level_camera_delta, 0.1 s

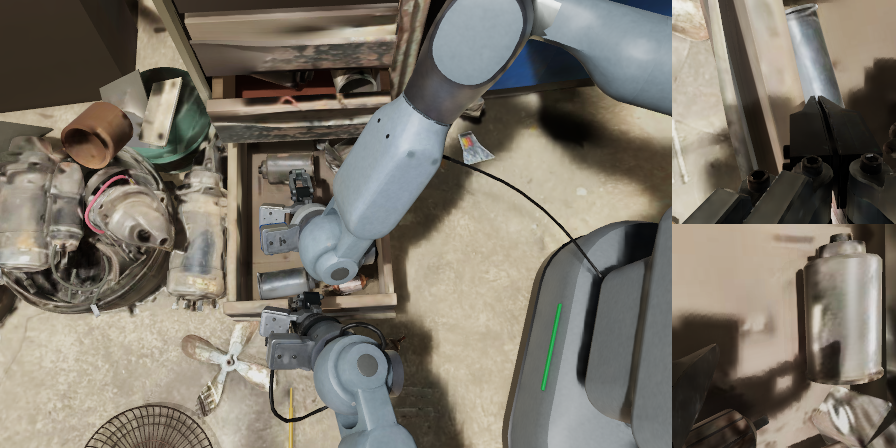R -90 963 327, -27 80 54, -1 -56 82, 94. L -84 913 121, -34 84 42, 13 -40 91, 2. Camera 1187, -1 96 27, 100 1 0

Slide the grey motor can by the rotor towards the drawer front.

R498507509500500500501 L500500500500500500501
